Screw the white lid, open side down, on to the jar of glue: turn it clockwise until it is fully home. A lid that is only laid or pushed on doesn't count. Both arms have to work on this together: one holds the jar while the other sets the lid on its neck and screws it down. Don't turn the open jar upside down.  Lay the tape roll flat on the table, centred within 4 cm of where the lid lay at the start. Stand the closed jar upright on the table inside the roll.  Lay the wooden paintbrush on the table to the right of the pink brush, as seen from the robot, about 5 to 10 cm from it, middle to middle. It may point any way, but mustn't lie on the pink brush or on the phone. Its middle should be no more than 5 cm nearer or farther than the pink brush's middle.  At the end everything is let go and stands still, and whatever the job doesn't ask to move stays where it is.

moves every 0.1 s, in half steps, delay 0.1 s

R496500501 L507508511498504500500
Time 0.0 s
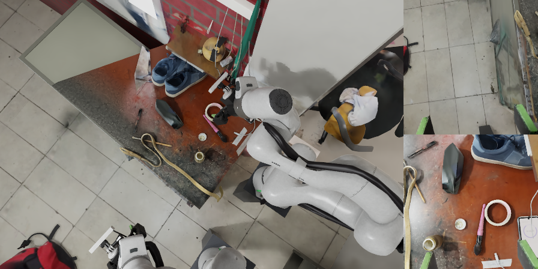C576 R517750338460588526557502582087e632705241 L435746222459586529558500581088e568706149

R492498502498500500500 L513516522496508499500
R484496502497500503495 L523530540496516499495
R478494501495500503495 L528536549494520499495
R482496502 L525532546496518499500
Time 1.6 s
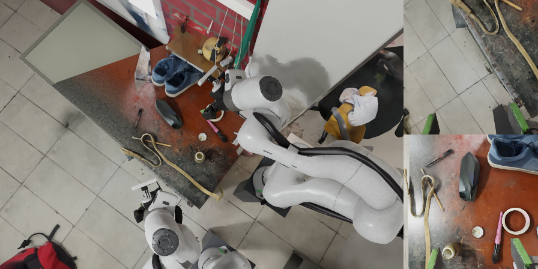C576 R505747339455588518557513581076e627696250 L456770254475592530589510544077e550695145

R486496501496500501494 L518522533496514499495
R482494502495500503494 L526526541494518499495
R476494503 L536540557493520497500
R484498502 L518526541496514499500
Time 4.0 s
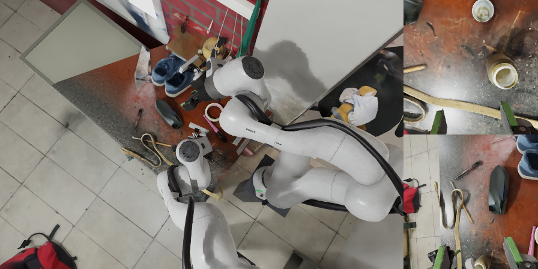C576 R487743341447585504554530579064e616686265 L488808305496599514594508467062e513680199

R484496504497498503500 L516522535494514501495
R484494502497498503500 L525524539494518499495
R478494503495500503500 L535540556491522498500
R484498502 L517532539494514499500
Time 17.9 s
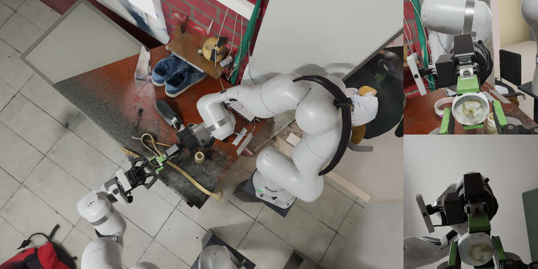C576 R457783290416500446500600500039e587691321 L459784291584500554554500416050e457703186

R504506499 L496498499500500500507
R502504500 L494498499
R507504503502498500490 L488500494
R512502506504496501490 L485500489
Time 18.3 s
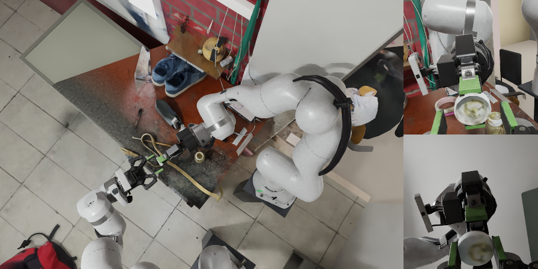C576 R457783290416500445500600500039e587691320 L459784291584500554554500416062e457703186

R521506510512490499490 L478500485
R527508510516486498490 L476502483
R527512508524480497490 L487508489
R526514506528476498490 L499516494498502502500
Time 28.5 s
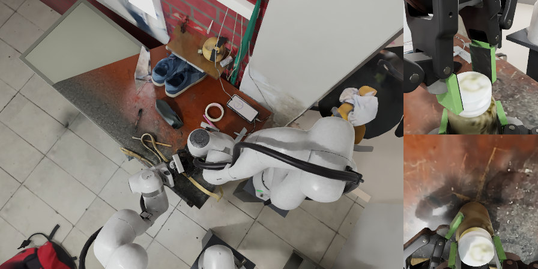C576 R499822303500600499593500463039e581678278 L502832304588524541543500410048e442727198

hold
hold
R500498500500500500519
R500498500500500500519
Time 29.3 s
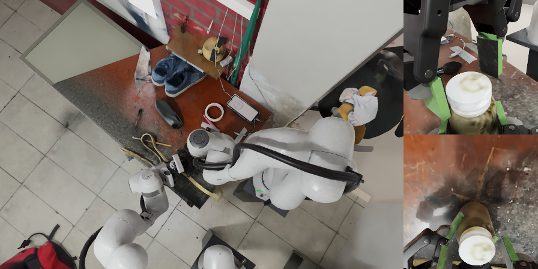C576 R499822304500600500592500462058e582678278 L502832304588524541543500410048e442727198

R510474516500498500494 Le493512487
R517474531500498500494
R529488553500500500488 L498498498
R534502560500498500494 L500496500
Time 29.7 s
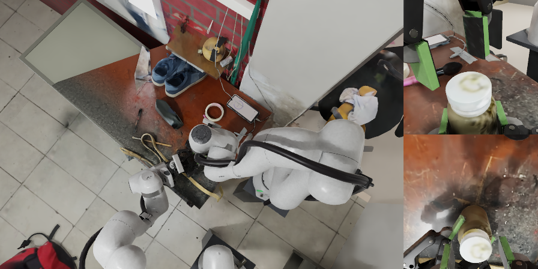C576 R501817308500600500593500462052e587678277 L502832305588523542543500410048e442729197

R531508556500498500495 L500496500
R527512555502498500495 L500490500
R528516559502498500494 L500488500
R531522565 L500484500
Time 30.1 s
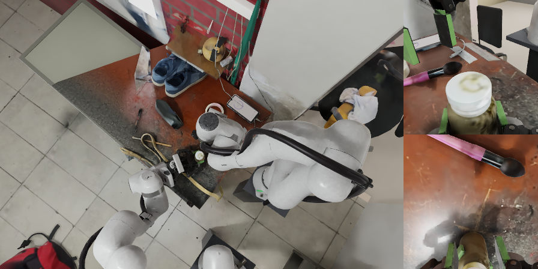C576 R507818319500600500593500463042e588678278 L502831305588524541543500410048e442728197

R520514545 L500486498
R520512543 L500486498
R524516552 L500482500e498498484
R534522570500498500500 L500480500e498496484
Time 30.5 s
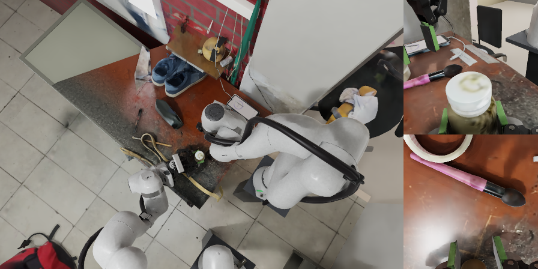C576 R513821329500600500593500463040e585678281 L502829304588524541543500410048e442726196

R521516547 L498486500
R518512541 L500488498
R526514550 L502484500
R536520568500498500500 L500480500
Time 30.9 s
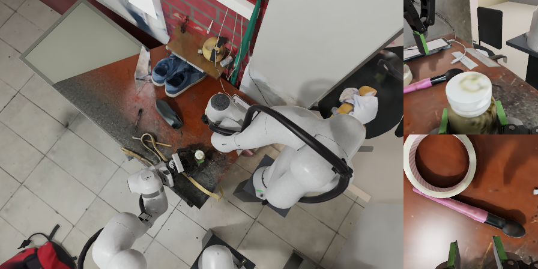C576 R518824340500600500593500464040e582678284 L502827305588524541543500410048e442726194

R521516547 L498484498
R512512534 L500486498
R516510533 L500488500
R521512538 L500486500
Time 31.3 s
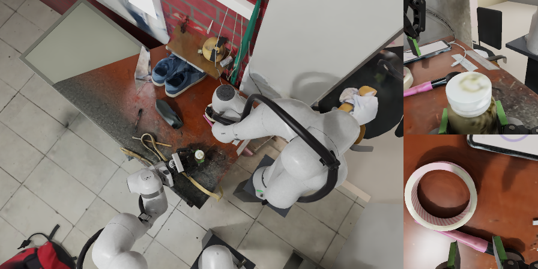C576 R523827349500600500594500465040e577679288 L502825304588524541543500410048e443724194

R515510531 L500488500
R507508521 L500488498
R508506517 L500490500
R508506517 L500492500
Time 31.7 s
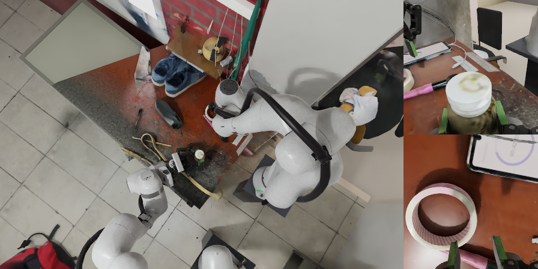C576 R526828355500600500594500465040e575679291 L502824305588524541543500410048e444723193

R507506515 L500492500
R506506517 L500492500
R507506515500498500500 L500492500
R508506517 L500492498
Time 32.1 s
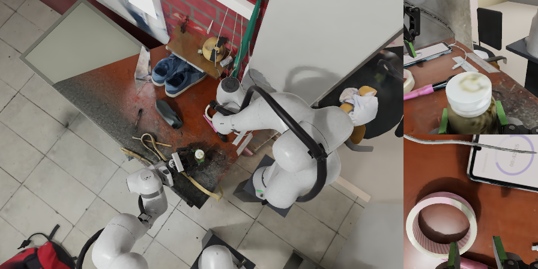C576 R527829357500600500594500465040e573680292 L502823305588524541543500410048e444723193

R504504509 L500492498
R501504506 L500492498
L500496500
hold
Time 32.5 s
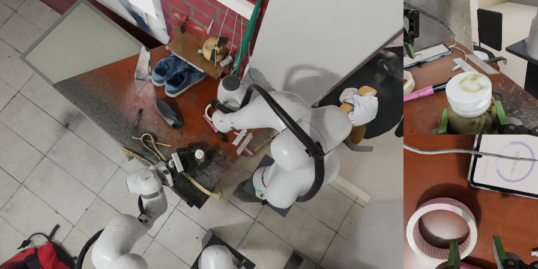C576 R528829359500600500594500466040e572680293 L502822304588524541543500410048e444722192

hold
R498524502
R497548503
R497562503
R495556503
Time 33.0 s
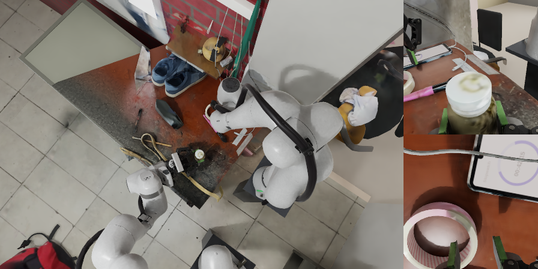C576 R528836359500600500594500466040e566682295 L502822304588524541543500410048e444722192

R496530501
R498508502
R500496502
R500496500500500498460
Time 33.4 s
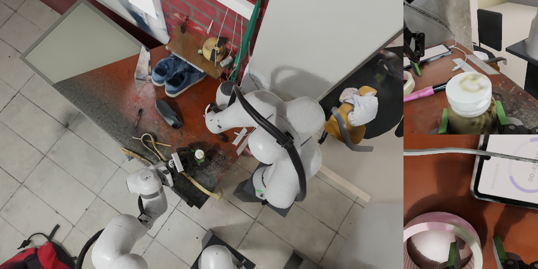C576 R527841359500600500594500466040e558685299 L502822304588524541543500410048e444722192

R502498500500500498460
R500498500502500500464
R500498500500500500473
R502486500500500500483
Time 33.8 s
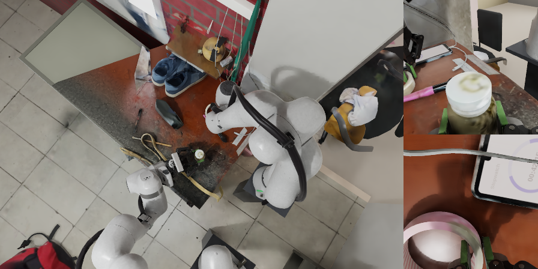C576 R527841359500600500594500466014e559684298 L502822304588524541543500410048e444722192

R500474500500500500490
R500454500500500500491
R501444496500500500491
R502462498
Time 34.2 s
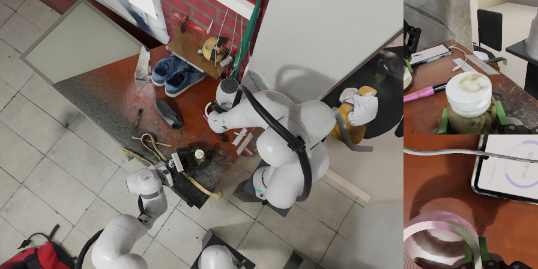C576 R527835359500600500594500466010e564682296 L502822304588524541543500410048e444722192

R502488498
R502508500
R498506502
hold
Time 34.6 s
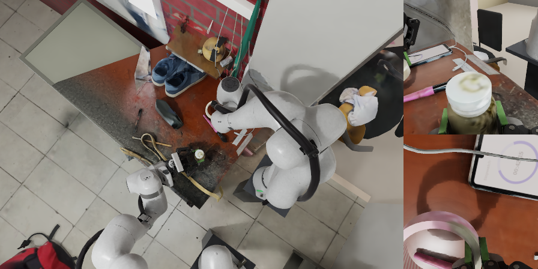C576 R527832359500600500594500466010e569680294 L502822304588524541543500410048e444722192

hold
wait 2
R495498489
R489496478
R479490453
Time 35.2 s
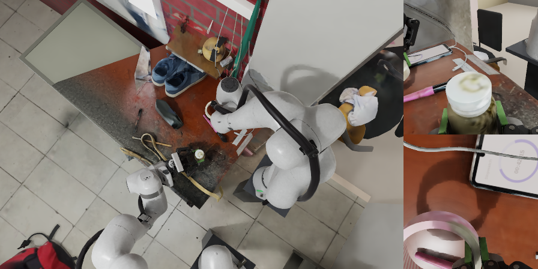C576 R527832358500600500594500466010e570680293 L502822304588524541543500410048e444722192

R474488438
R481490451
R482494455
R478496450
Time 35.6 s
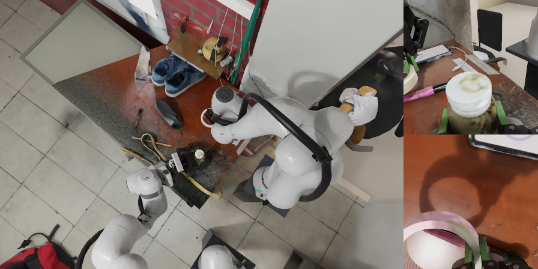C576 R522830348500600500594500466010e574679290 L502822304588524541543500410048e444722192

R470494431
R472504432
R479514445
R479520452
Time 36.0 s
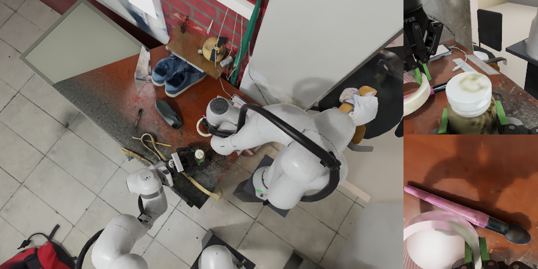C576 R516830335500600500594500466010e576679287 L502822304588524541543500410048e444722192

R488512474
R493516485
R495522489
R492528483
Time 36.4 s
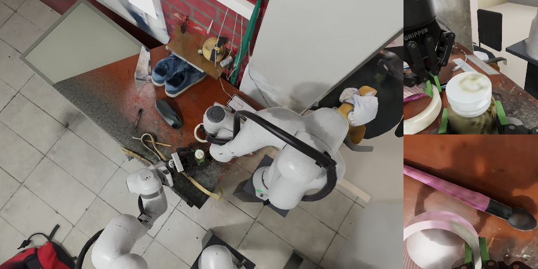C576 R514834329500600500594500465010e572679287 L502822304588524541543500410048e444722192

R493522487
R496512491
R499506496
R499510496
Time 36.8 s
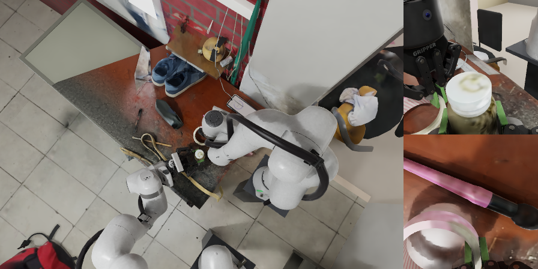C576 R512838327500600500594500465010e566680288 L502822304588524541543500410048e444722192

R500512500
R498516498
R498516498
R498510498
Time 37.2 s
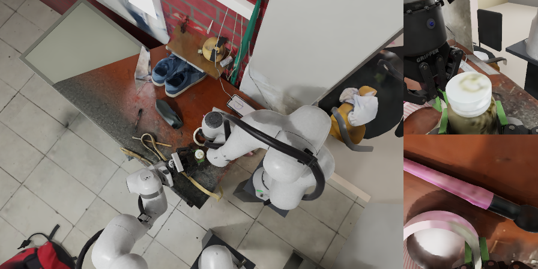C576 R512840326500600500594500465010e563681289 L502822304588524541543500410048e444722192

hold
hold
hold
hold
R502498500498500498515
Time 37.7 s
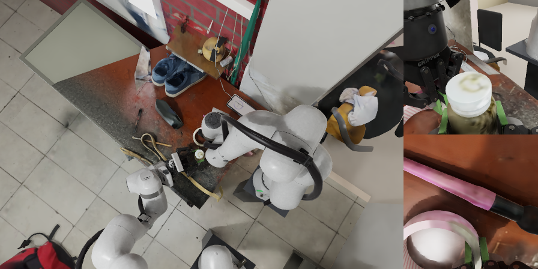C576 R512841326500600501594500466010e561681289 L502822304588524541543500410048e444722192

R502498500498500498515
R500498502500500500515
R500500502500500500505
R502488500
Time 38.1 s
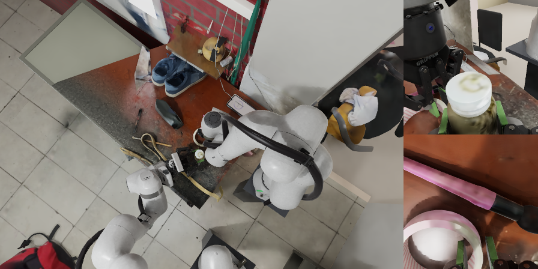C576 R512841326501600500594499466025e562681289 L502822304588524541543500410048e444722192

R498476502
R492458512500492500500
R490452521500486500500
R480454537500480500500 L500500502
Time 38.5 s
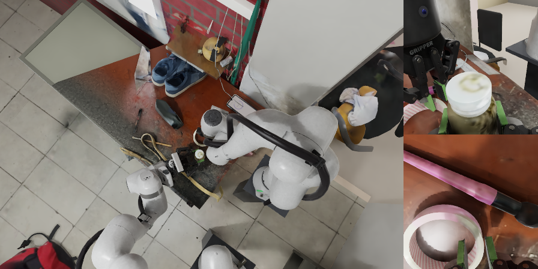C576 R511835328500600500595500469024e568680288 L502822304588524541543500410048e444722192

R474458547500472498500
R479478534500482498500 L500500502
R479482534500482498500 L500496518500496500490
R473482543500470500500 L502492534500492500490
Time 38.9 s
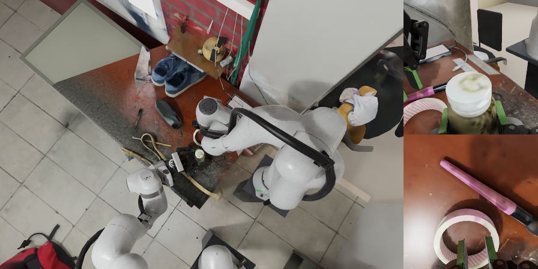C576 R507828335500600500599500485024e572679288 L502822305588524542543500410048e444723193

R475480543498478500500 L505492532
R475482536498480498500 L507492541500494500490
R473484535500474498500 L504490561500488500490
R474484537500480498500 L506490560500488500490
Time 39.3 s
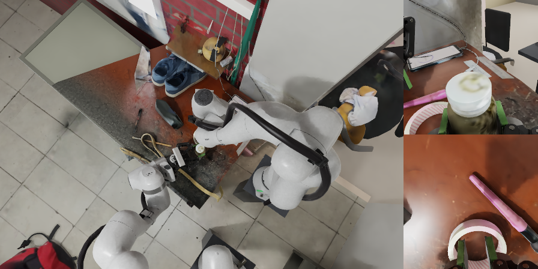C576 R501823343500600500600500503024e569680289 L502820313585524546548500412048e443724195

R482488531498484498500 L511500559500490500490
R485490524498484500500 L504502563500488500490
R488490519500490500500 L502502555502490500490
R492496512500494498500 L509516539500494500490
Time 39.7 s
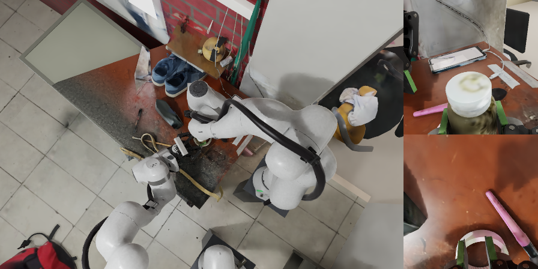C576 R498820350500600500599500515024e566680290 L504820326581524553555499416048e443729201

R497500503 L500526527500494500490
R497500503 L499526523
L503524514
L499522506
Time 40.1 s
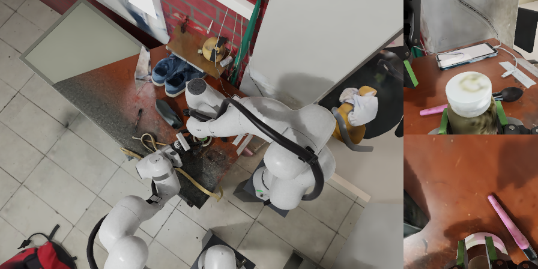C576 R497820351501600500598499517024e565681290 L505825331580524555557499418048e442734205

L498522500
L500518502
L500514502
L498508502
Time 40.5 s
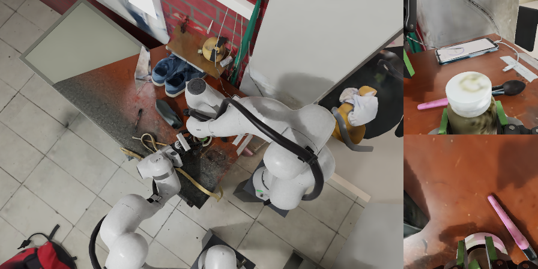C576 R497820351501600500598499517024e565681290 L504829331580524556557499418048e441737207

L500510500
L500512500
L500516502
L500508502
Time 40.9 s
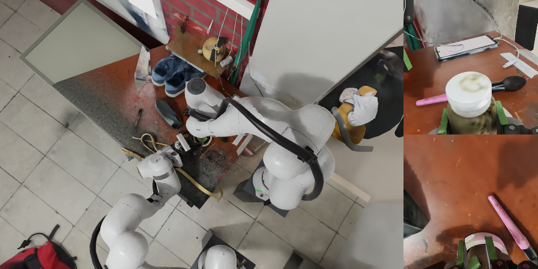C576 R497820351501600500598499518024e565681290 L504831331580524556557499418048e441738208

hold
hold
hold
L500502500500500500529
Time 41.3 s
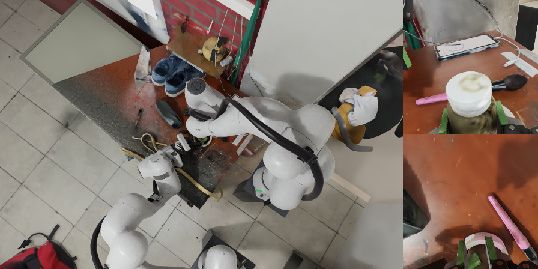C576 R497820351501600500598499518024e565681290 L505832332580524556557499418048e441739208

L500502498500500500529
R498502498500498500500 L500500498500500500529
R497502497 L500500500500500500521
R488504491500490502500 L495496495500500500512
